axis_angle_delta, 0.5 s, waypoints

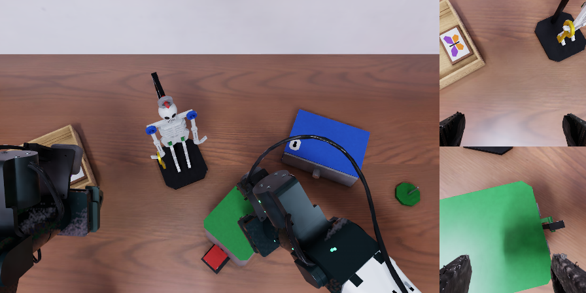R 252 -68 157, 44 30 -85, 57 -82 1, 59. L 258 236 253, 57 -4 -82, -6 -100 0, 60. Camera 74 -4 803, 44 1 -90, 0 -100 -1

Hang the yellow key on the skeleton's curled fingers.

right position: 0.5 0.3 1.5; rotation: 0.58 -0.69 0.45 2.7; gripper: 6.0
left gripper: 6.0
